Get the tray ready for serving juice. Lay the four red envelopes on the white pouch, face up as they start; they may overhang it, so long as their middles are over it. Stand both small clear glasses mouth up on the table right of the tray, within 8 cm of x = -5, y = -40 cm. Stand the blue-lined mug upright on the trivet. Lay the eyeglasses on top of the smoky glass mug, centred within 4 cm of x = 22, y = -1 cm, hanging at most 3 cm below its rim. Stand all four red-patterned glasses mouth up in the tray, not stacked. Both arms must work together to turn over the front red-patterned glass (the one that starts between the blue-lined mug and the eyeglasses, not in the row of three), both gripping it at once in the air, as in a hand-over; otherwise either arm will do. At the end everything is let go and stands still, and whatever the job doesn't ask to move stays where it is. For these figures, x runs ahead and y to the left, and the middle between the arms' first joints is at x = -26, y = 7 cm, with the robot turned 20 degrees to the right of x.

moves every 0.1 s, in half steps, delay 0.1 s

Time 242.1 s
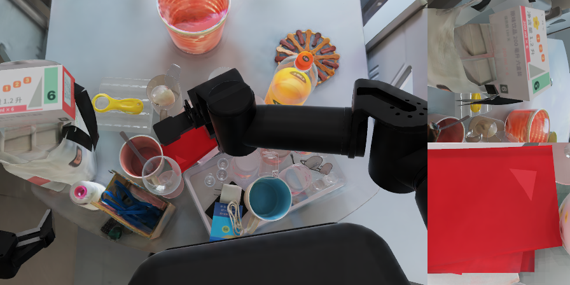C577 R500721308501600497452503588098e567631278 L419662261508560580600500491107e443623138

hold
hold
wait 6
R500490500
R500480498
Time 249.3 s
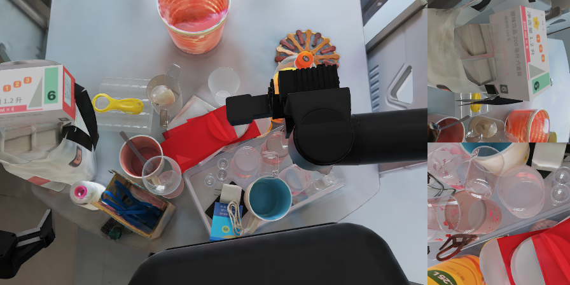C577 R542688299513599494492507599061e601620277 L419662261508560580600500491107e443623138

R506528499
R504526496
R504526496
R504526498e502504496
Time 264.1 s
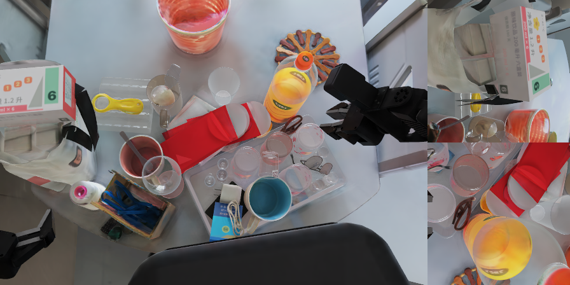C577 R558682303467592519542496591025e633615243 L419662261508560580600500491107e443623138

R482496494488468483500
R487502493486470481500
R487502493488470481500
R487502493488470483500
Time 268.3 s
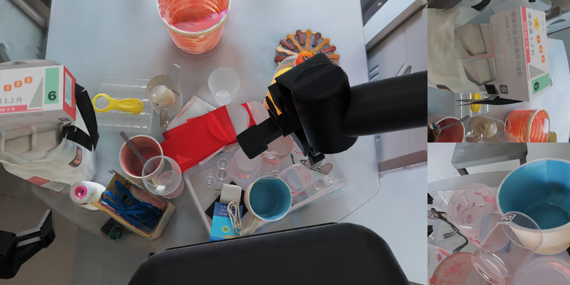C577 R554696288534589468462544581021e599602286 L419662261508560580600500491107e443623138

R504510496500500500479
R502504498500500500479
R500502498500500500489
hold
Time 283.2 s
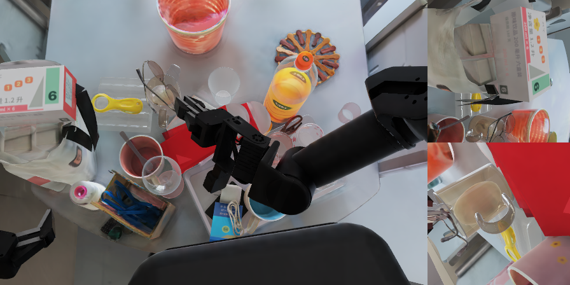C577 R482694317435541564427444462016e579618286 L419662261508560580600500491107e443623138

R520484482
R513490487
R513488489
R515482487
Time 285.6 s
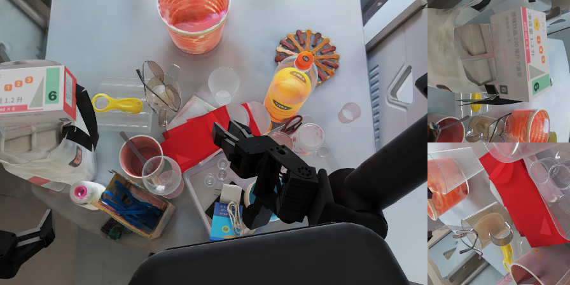C577 R505682300447554565417453471032e594607287 L419662261508560580600500491107e443623138

R526502484497502494510e521500492
R528504483497504492507e521500492
R526502482497504494500
R524502480497502494500
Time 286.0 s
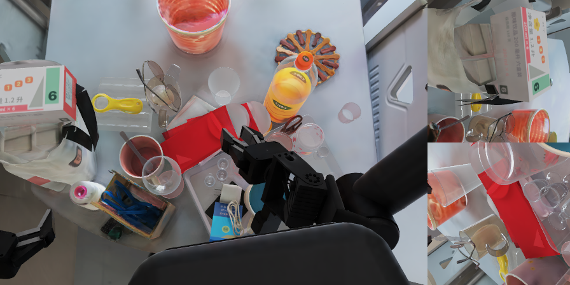C577 R510682297451558566414457474041e597606286 L419662261508560580600500491107e443623138

R528504483497504492500
R528504483497504494500
R524504482497502494500
R526504482497502494510
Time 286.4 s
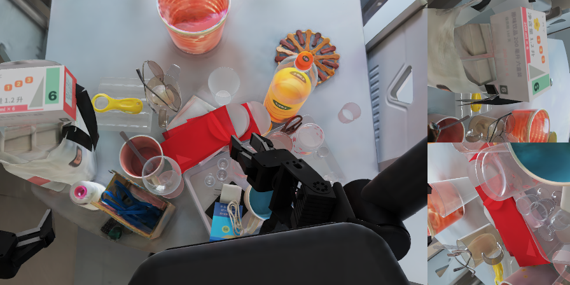C577 R515682293455561566411460477041e599606285 L419662261508560580600500491107e443623138

R526502482497502494510
R528506483497504492507
R526504482497504492500
R526506480497504492500
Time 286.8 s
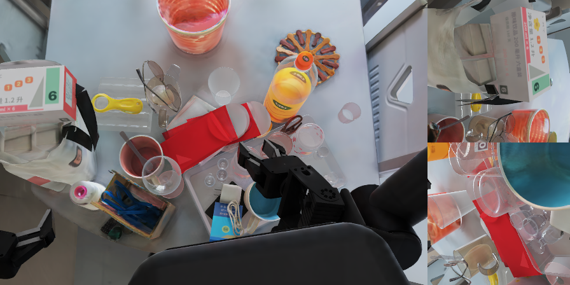C577 R520683290460564565409464480050e602605284 L419662261508560580600500491107e443623138

R526506480497504494500
R526506480495502493500e521502488
R524506484495502493500e521500488
R519508486497504494505
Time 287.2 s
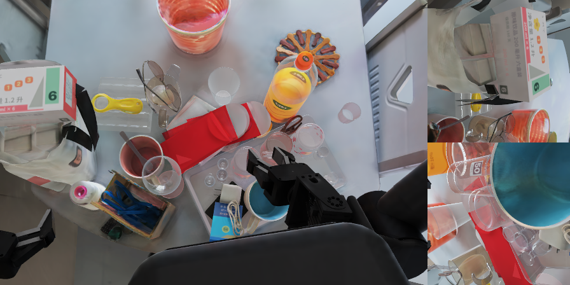C577 R525683287464568565407468482050e604605283 L419662261508560580600500491107e443623138

R515512485497504494505
R513516485497502494500
R511514487
R511514487498502496500
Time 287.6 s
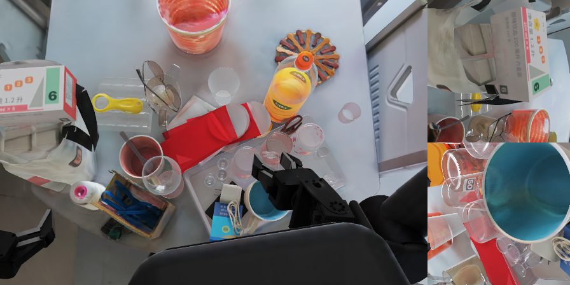C577 R528685285469570564405471485055e605606282 L419662261508560580600500491107e443623138

R513514489497502494500
R511512491
R509510491498500496500
R509510491
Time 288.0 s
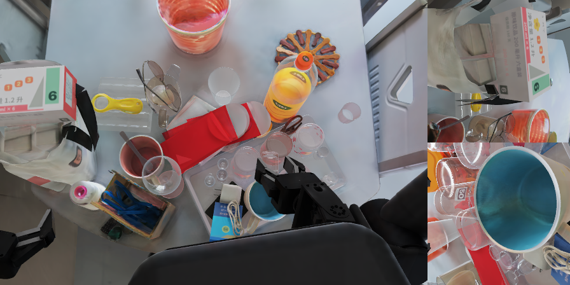C577 R530687283471572564404474487055e605607281 L419662261508560580600500491107e443623138

R509510491498502496500
R509508493
R505508494
R502510496498500498500
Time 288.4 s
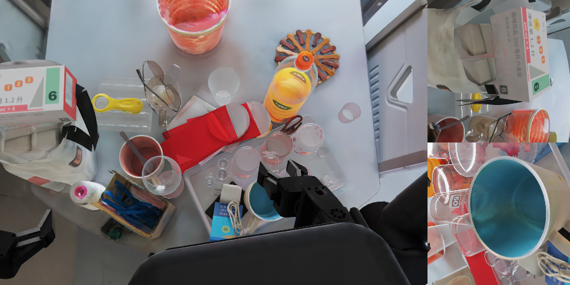C577 R532688282473573563404475488055e605608281 L419662261508560580600500491107e443623138

R505512494
R503512494498502498500
R503512494
R500510496
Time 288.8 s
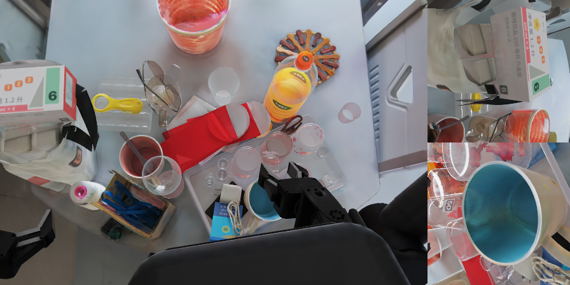C577 R532690281475574563403476489055e605609280 L419662261508560580600500491107e443623138

R502510496500500498500
R502510496500500496500
R502508496
R500504498
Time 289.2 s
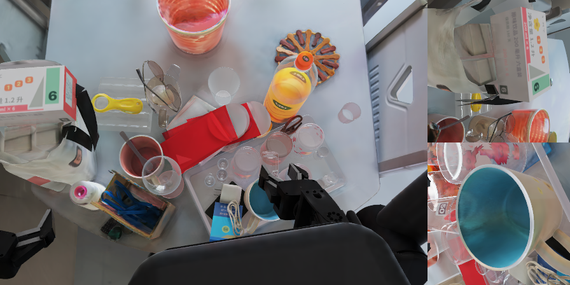C577 R533692281476574563403478490055e604611280 L419662261508560580600500491107e443623138

hold
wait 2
R498508504
R495512508
R495516514
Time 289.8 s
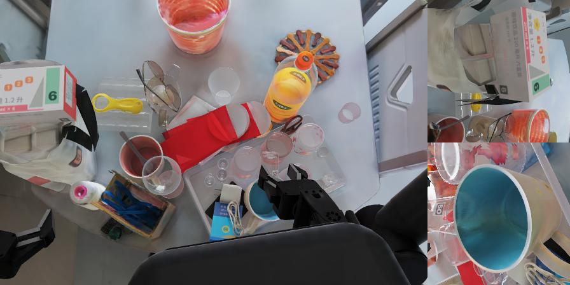C577 R533693281477574563403478489055e604611280 L419662261508560580600500491107e443623138

R492520517
R494518518
R495516516
R495516514
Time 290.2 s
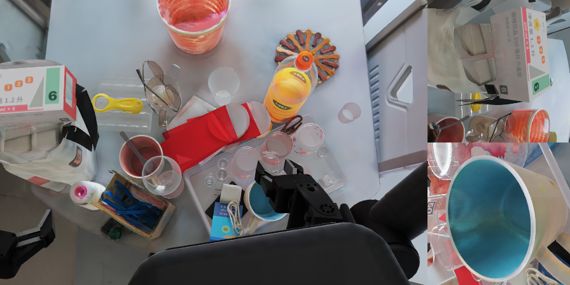C577 R532697284477574563403478489055e602612281 L419662261508560580600500491107e443623138

R493514511
R495512512
R497508508
R497508506
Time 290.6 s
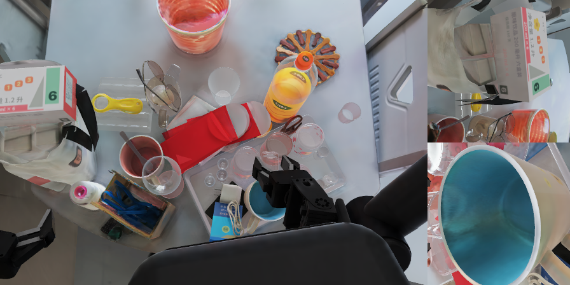C577 R531699287477574563403478489055e601612281 L419662261508560580600500491107e443623138

R497510506
R497508506
R498504504498500500478
R498502502498500500478
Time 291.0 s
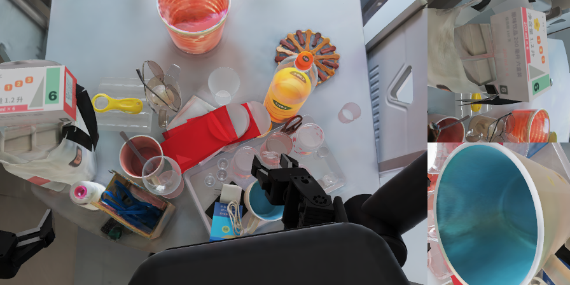C577 R530701288477574563403478489052e600613281 L419662261508560580600500491107e443623138

R498498502500500500485
R502500500500500500492
R502500500500500500492
R500500500500500500492
R500490502
R502478504
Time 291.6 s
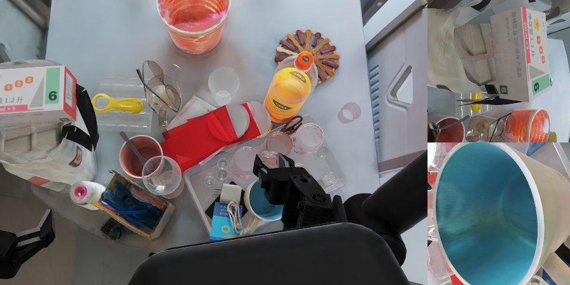C577 R530701288476574562403478489042e601612281 L419662261508560580600500491107e443623138

R501472506
R501472506
R500482504
R500494502e511500495
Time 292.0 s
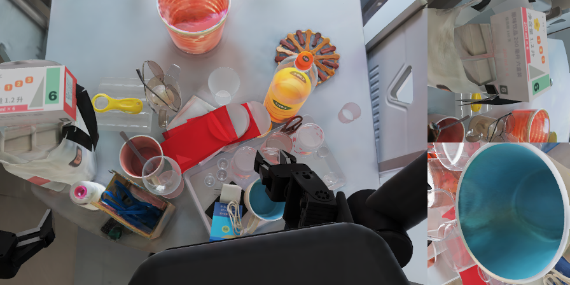C577 R530696289476574563403478489042e602609282 L419662261508560580600500491107e443623138

Re509504493
hold
hold
hold
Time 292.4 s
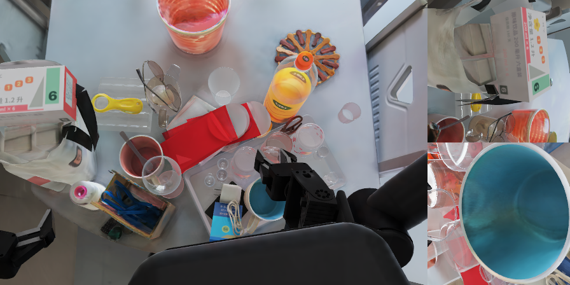C577 R530695289477575562403478489042e603609281 L419662261508560580600500491107e443623138

R504492500497504506490
R508486501495506510490
R514480505493510511490
R515476507491512513490
R515474507491514515490
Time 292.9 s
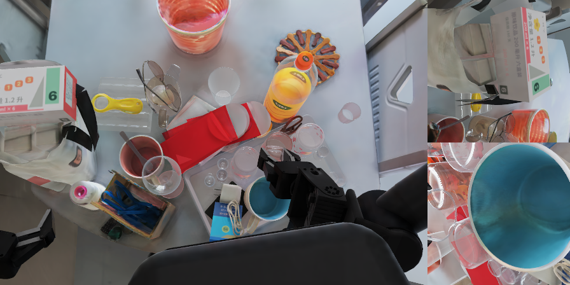C577 R532693289474576560404471495042e608607280 L419662261508560580600500491107e443623138

R509480507495510512490
R509482507495508512490
R513478507493512515490
R517472508490514517490
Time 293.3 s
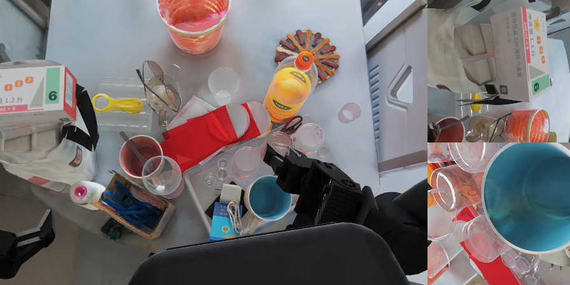C577 R534689290472576558407462504042e614604276 L419662261508560580600500491107e443623138

R511480507493510511490
R515482509495514514490
R519482510492520519490
R520486506493518515490
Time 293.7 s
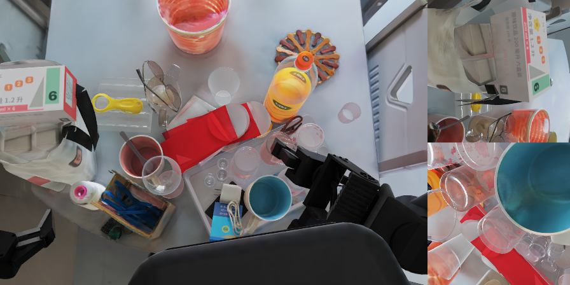C577 R537685292469576557413453515042e621601271 L419662261508560580600500491107e443623138

R520492506492518517490
R523494508490524521490
R519496508495518514490
R518494506495518516490
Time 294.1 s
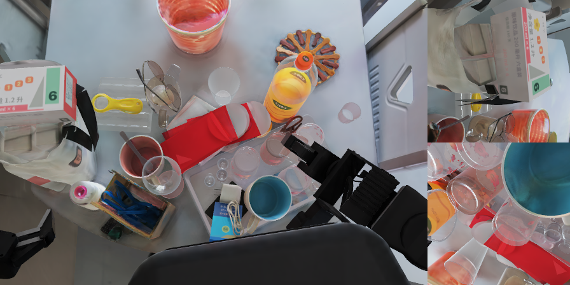C577 R541683293467575557423444530042e628600263 L419662261508560580600500491107e443623138

R524496506492524521490e530502455
R520496506495518514490
R520498506493518513490
R521496508492524521490
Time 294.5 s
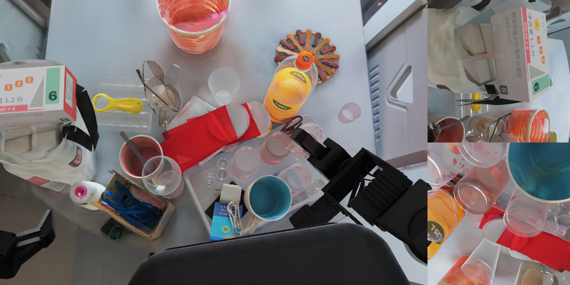C577 R545683294467574558434437542042e632600257 L419662261508560580600500491107e443623138

R517494508495518516490
R518494506495516514490
R521494508492522519490
R518494506495518514490
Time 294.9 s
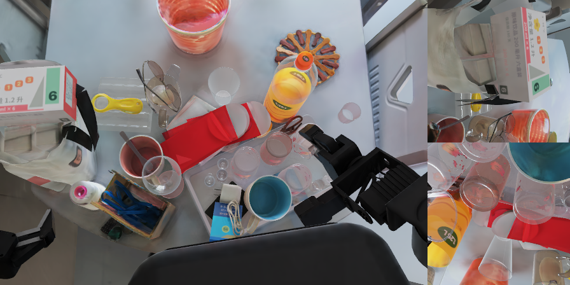C577 R549682296466573559450433554042e635599252 L419662261508560580600500491107e443623138

R517492508495518516490
R521494508492522521490
R519494510497516514490
R519496508497518514490
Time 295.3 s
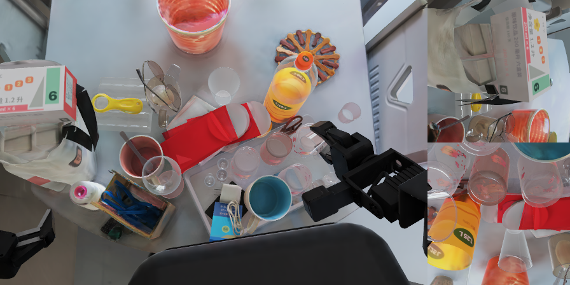C577 R553682297465572560466430563042e638596246 L419662261508560580600500491107e443623138

R523498508492524521490
R517496510495516514490
R521500512497518514490
R523506508496524522490
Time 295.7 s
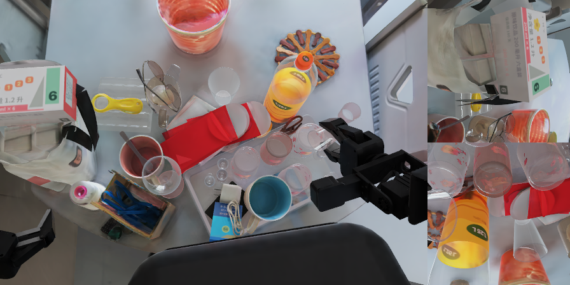C577 R557681298465570562483430570042e640594243 L419662261508560580600500491107e443623138

R523506510499518514490
R523508510497516512490
R523510510496522520490
R523508510499518514490
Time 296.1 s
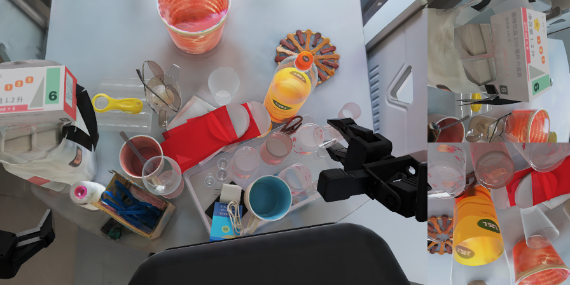C577 R560683300465568565503431573042e641593240 L419662261508560580600500491107e443623138

R521510508497518514490
R523512508496522520490
R523510508497518514490
R524512506497518514490
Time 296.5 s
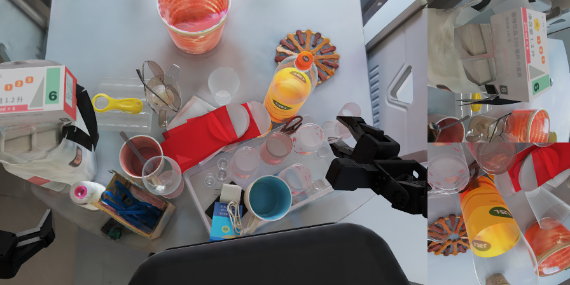C577 R564684301466565568521434573042e642592238 L419662261508560580600500491107e443623138

R523512508496524522490
R526514504497518516490
R526512504497518514490
R526514506494524520490
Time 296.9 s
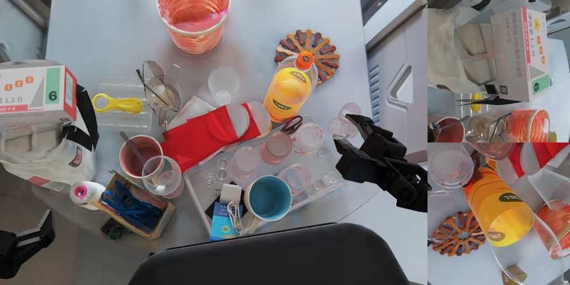C577 R568686303468562571539440570042e642592237 L419662261508560580600500491107e443623138

R522512504497518514490
R522514504497518514490
R524514504494522520490
R522514504497516514490
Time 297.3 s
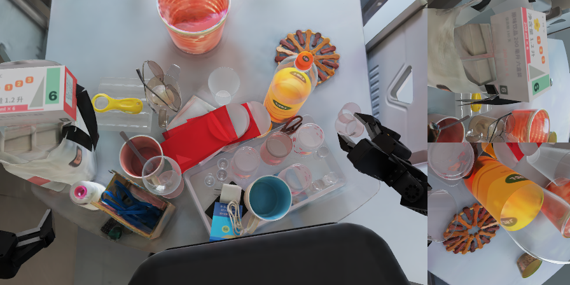C577 R572688304471560574556448564042e642592237 L419662261508560580600500491107e443623138

R522512504497518514490
R524514506494524522490
R520512504497518516490
R522514502497516514490
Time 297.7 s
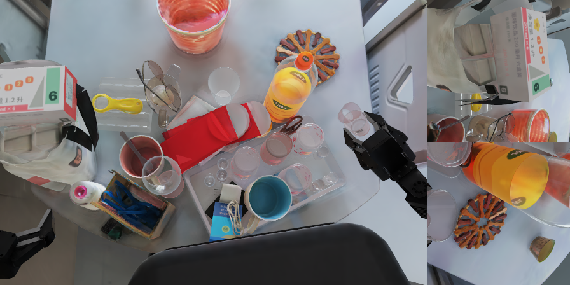C577 R576690306474559577571458557042e642593237 L419662261508560580600500491107e443623138

R524516504496522520490
R522514504497518514490
R514520499499512514490
R514522503502514518490
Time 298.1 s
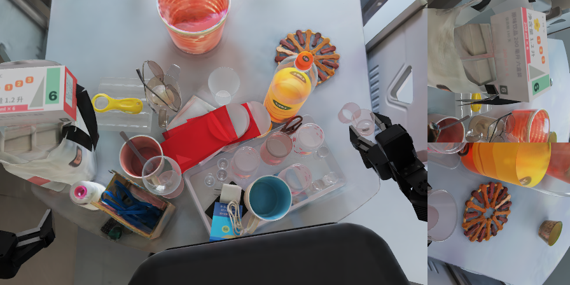C577 R580692307476557579582467548042e641595238 L419662261508560580600500491107e443623138

R518530500500516516490
R514530497505512514490
R511532495507508515490e487542509
R509538493507506513490e485546507
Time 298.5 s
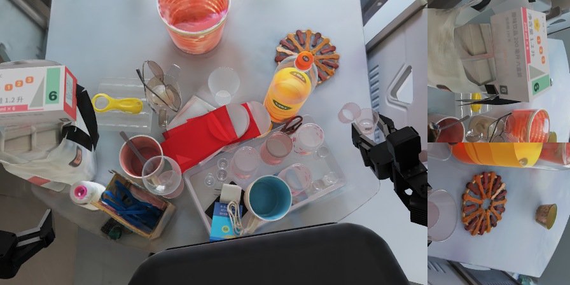C577 R583696308477550583589477539042e639600242 L419662261508560580600500491107e443623138

R511536493507508513490
R507524493503504508490
R504522496503504508490
R506526501507506513490
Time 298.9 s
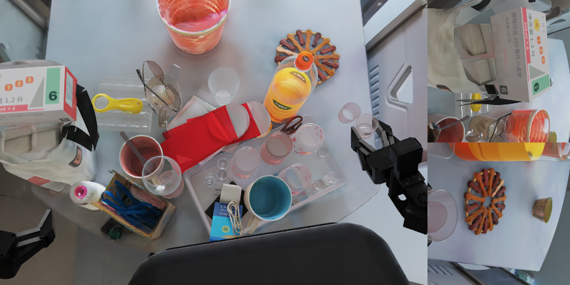C577 R584701308477545586592483534042e636608244 L419662261508560580600500491107e443623138

R506534499509506513490
R508536497509506513490
R506526497505504509490
R504524496503504508490
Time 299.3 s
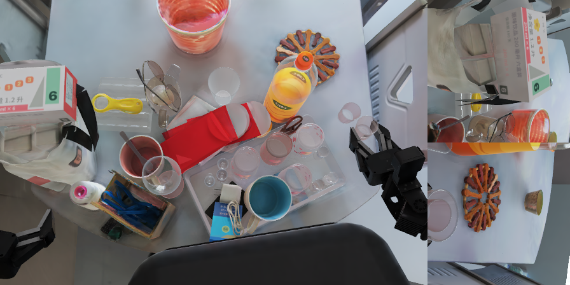C577 R585706308476537590595489529042e631618245 L419662261508560580600500491107e443623138

R506522501507506511490
R504526498507506511490
R504524496505504509490
R504520498505504507490
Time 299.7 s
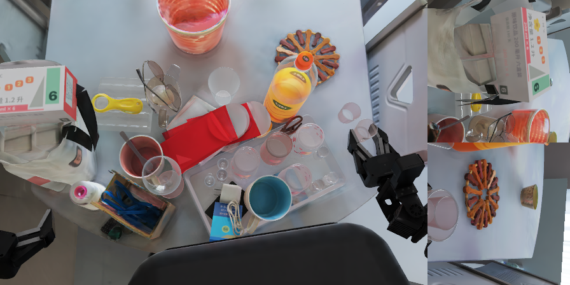C577 R586710308477531592597495526042e626625245 L419662261508560580600500491107e443623138

R504516498504504504490
R502514498502502504490
R502512500502502504490
R502514500
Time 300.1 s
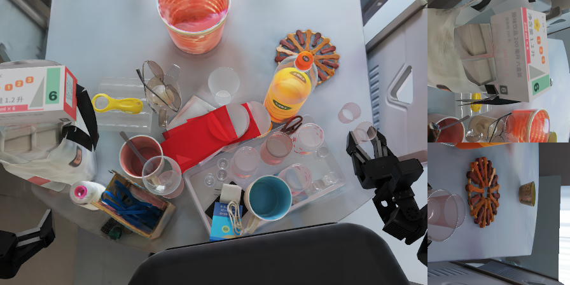C577 R587713308478528593597498524042e623631243 L419662261508560580600500491107e443623138

R500512500502502502490
R502510500504502504490e490518483
R502510500e490518481
R506510499
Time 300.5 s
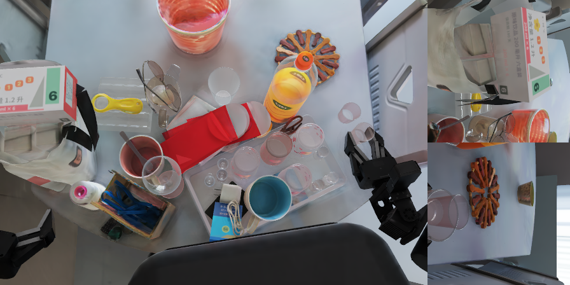C577 R587716308477526594597500523042e620634242 L419662261508560580600500491107e443623138

R504508500
R502508500
R500508500
R500510500
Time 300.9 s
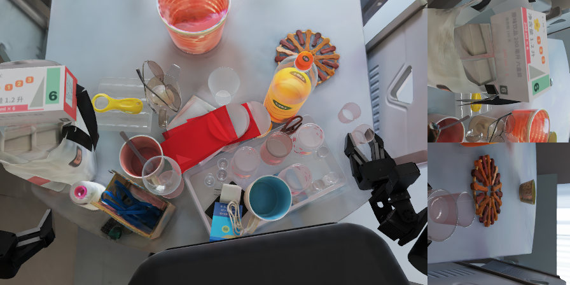C577 R587718308478526594597500523042e619636240 L419662261508560580600500491107e443623138

R500510502
R502508500
R502506500
R502508500
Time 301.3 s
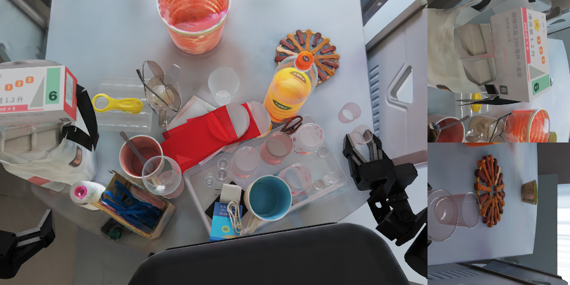C577 R587720308478526594597500523042e617638239 L419662261508560580600500491107e443623138

R500504502e498508484
Re501504486
R506498501
R504500500
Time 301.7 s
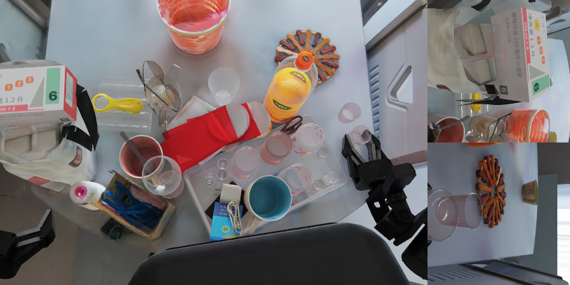C577 R587720308478526594597500523042e617639238 L419662261508560580600500491107e443623138

hold
hold
R502500500500502500521
R502500500500500500521
R500500500500500500516
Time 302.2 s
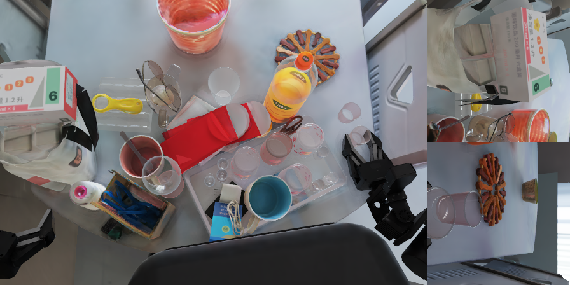C577 R587720308478526594597500523052e617639237 L419662261508560580600500491107e443623138

hold
hold
hold
hold
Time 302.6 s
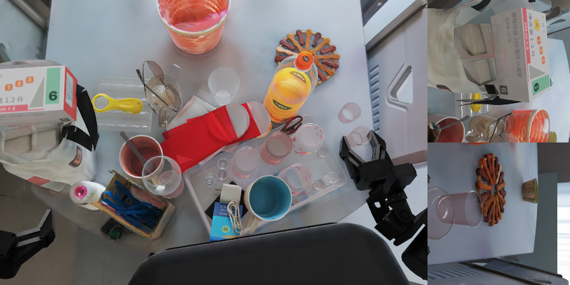C577 R587720308478526594597500522061e618638238 L419662261508560580600500491107e443623138

R500490496496500500500
R501480494492500499500
R502472496490498497500
R498470496488498497500
R498468496488498499500
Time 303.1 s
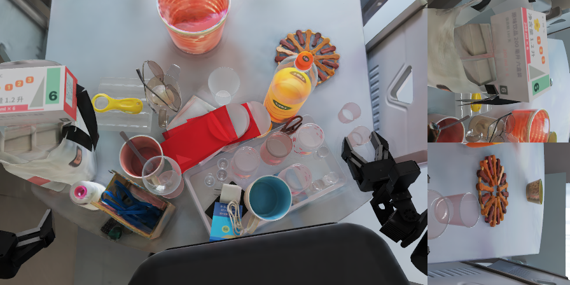C577 R587717306479532592597500523061e623631239 L419662261508560580600500491107e443623138

R498466496490498499500
R500472496492500497500
R496474496490498497500
R491472493488496497500
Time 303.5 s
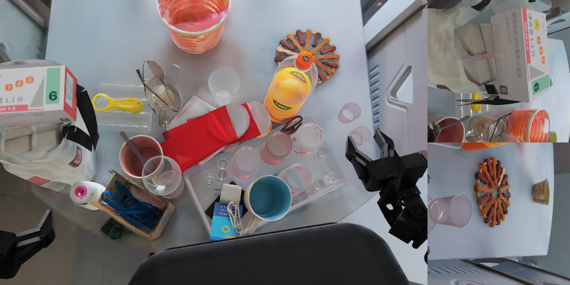C577 R587712305478540589597500524061e630622241 L419662261508560580600500491107e443623138

R492468495488496497500
R492468495490496499500
R492470495490496499500
R494476495490496497500
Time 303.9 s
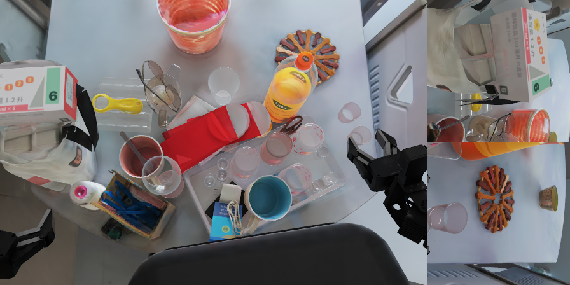C577 R585706303477548585596500527061e635612240 L419662261508560580600500491107e443623138

R492476495490494497500
R491474493490494497500
R490470495490494497500
R488468495490494497500
